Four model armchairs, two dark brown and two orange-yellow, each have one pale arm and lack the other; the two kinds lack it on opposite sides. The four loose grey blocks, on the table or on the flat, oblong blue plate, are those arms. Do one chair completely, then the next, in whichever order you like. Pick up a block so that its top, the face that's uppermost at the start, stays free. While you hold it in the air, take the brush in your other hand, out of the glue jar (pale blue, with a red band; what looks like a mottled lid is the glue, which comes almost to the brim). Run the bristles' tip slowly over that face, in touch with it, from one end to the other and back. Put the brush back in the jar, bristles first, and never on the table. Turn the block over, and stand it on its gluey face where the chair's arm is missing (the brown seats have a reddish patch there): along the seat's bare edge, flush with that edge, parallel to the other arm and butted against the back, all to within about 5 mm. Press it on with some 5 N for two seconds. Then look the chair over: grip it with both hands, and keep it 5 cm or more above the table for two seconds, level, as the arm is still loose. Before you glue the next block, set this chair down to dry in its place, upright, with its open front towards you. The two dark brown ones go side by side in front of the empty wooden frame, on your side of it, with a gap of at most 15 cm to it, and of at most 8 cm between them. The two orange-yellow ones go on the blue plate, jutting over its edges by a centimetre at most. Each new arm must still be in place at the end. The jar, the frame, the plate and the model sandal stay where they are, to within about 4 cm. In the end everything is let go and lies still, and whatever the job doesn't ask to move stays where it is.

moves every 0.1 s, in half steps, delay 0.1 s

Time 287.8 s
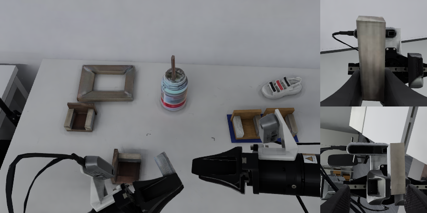C556 R519602290406528518531594514047 L513612290588476541479403487016

L505456478517508481490
L505456480517508483490
L505456480517508483490
L503458480517508483490
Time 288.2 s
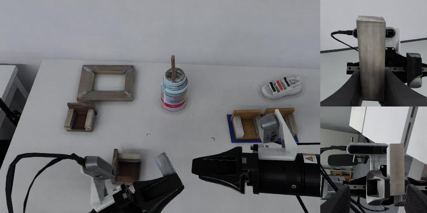C556 R519602290406528518531594514047 L513612290588475541478403488016

L503458480517508483490
L505458478517508483490
L505458478517508483490
L503458478519508483490
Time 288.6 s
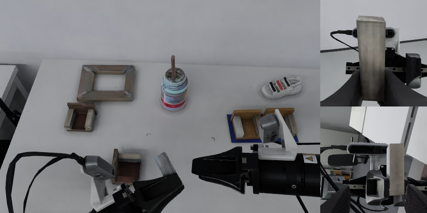C556 R519602290406528518531594514047 L513612290588475541478403488016

L503460480519506485490
L505460480519506485490
L505460480517506485490
L505460480517508485490
L505460480517508485490
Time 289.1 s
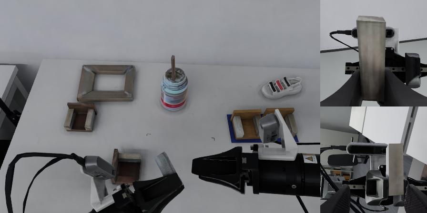C556 R519602290406528518531594514047 L513612290588474541478403488016

L503460480517508485490
L505460480517508485490
L505460478517508485490
L505460478517506485490
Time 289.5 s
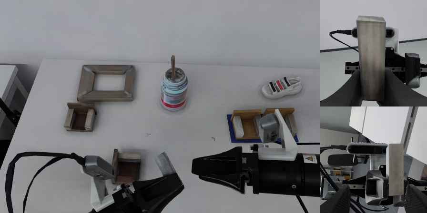C556 R519602290406528518531594514047 L513612290588474541477403488016

L505460480519506485490
L505460480519506485490
L503460480517506485490
L503460480517506485490
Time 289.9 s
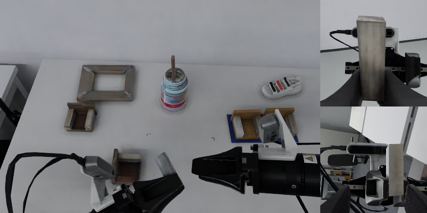C556 R519602290406528518531594514047 L513612290588474541477403488016

L503460480517506485490
R494508504498500502500 L505460480519508485490
R491516511496500502500 L505460480519508485490
R481528519492500506500 L503462482517506485490
R474538526491500509500 L501464482513506485490
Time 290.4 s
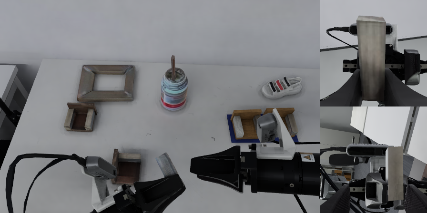C556 R518603291405527516529595514047 L514611289588474539477404486016

R468540526491500509500 L499464484513504485490
R465534524493500508500 L499464486513504485490
R465522516496500506500 L499464486513504485490
R466510508 L499464486513504485490
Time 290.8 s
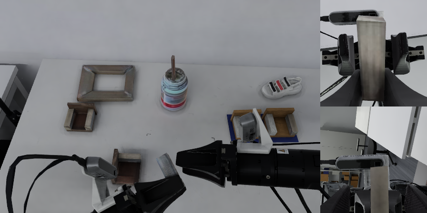C556 R513608296404524516525596509047 L514611289588474539477404486016

R474504500 L499464486513504485490
R482500495 L499464486513504485490
R490494493 L499464486513504485490
R496492492506496502500 L499464486513504485490
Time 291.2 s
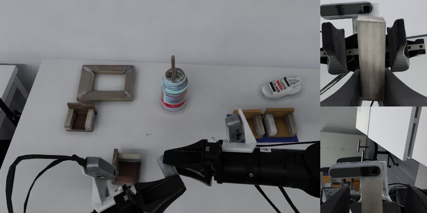C556 R508610297404524517525597507047 L514611289588473539477404486016

R499490490506496502460 L497468488511504485490
R501490490506496502460 L497474488509504487490
R501494490504496500468 L495478490507504490490
R503502490502496498484 L493472488509504489490
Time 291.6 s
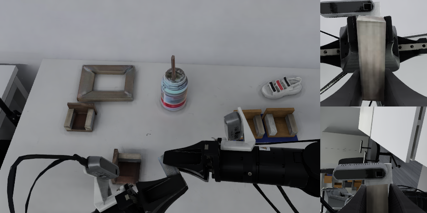C556 R508609298404522517523597509017 L515611289588472539476404485016

R503502490502496498484 L493472488509502489490
R503502490502496498484 L493472488509502489490
R503502488 L493472488509502489531
R503502488 L493472486509504489531
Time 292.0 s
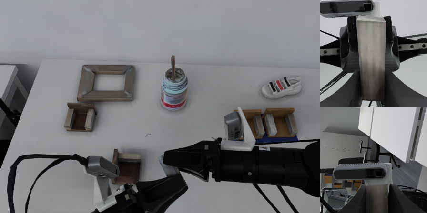C556 R508609298404522517524597509017 L515610289588471539475404485022

R501502490 L493472488509502489524
R501502490 L493478490505502492505
R501502490 L494482494505502492500
R501502490 L492482495503502492500
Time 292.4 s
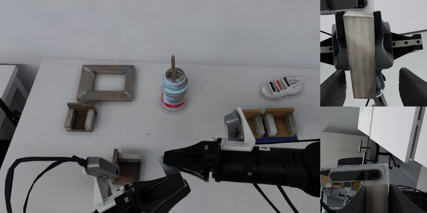C556 R508609298404522517524597509017 L515609288588470537474405483046

R501502490 L492482495503502492500
R501502490 L485488491504502494500
R501502490 L477494487504502494500
R501500490 L453500485504496494500
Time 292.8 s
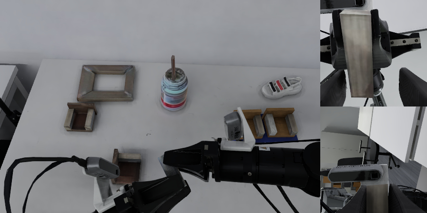C556 R508609298404522517524597509017 L514608287588468536473405482046

R502500492 L431508486506490496500
R504514498494504496490 L404520496510476499500
R508528505487510491490 L386528507514464501500
R515552523475528486490 L394546533519452513515
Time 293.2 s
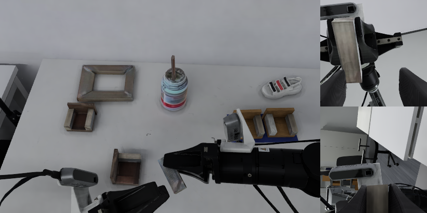C556 R508611297405525516526596507017 L501610286583465543474407474046

R523566541465542482490 L411564550522444527515
R538580562459562483490 L442580570523442547507
R553586573457574485490 L467592582524440561500
R569574584464586494490 L480592593524442571500
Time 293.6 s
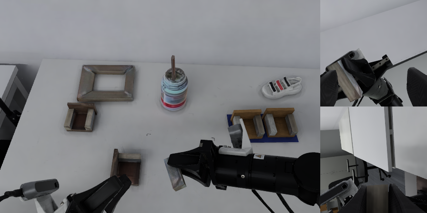C556 R512624304415540533534591477017 L489619296573473563502409459060

R580560589474592502490 L486588595525446579500
R586526587487592517490 L488580601525452581500
R587500585500592528490 L496570602527458582500
R581472571512578533490 L511560614527466584500
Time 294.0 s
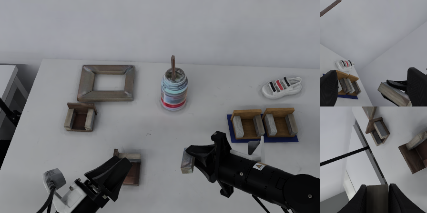C556 R523634316436546562512586450017 L487635312559497580553426458060

R561456552518558535490 L511530577522480557500
R555432543529550544490 L517526583521484555500
R546404527540542560490 L524536599522484559500
R545380517547540575490 L532548622524484571500
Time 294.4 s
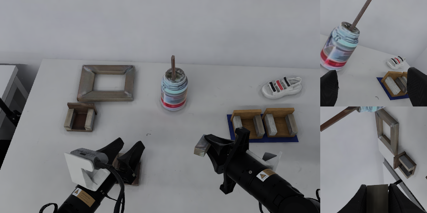C556 R531632322451533580477584451017 L490644327550512586580456460060

R534368500551526579490 L538530630528486560500
R525364486551514575490 L542508632531490548500
R515382481546504557490 L552470631536494530500
R509398479541500544490 L560438631541496517500
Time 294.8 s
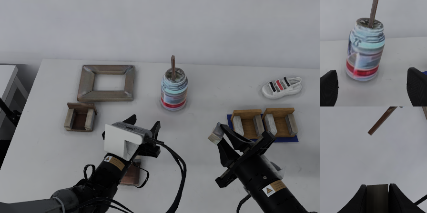C556 R536623322456508589443574465017 L497652346542519589591486460060

R503418484536498524490 L557424619541496510500
R501430486533498514490 L553418605540498506500
R499436488532500506490 L535428576532498502500
R499440490532500504490 L519436553526498500500
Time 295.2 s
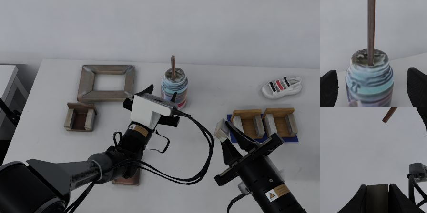C556 R537619321456499590433567468017 L508649366539509591592500461060

R501440490530500502490 L505442524520498497500
R502444492530500502490 L498444508516500495500
R502444492530500502490 L494444498514500493500
R502444492528500502490 L492444497514500493500
